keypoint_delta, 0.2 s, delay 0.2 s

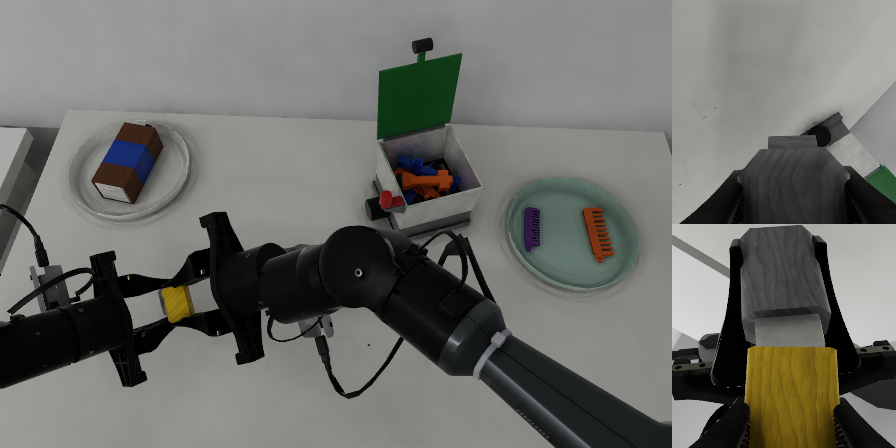R -157 508 206, -83 56 0, 27 41 -87, 35. L -192 584 238, 61 59 54, -24 -51 83, 39. Camera 688, 0 86 51, 100 0 0

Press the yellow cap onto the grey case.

R514533504490476462470451523 L500500500509520468491480532
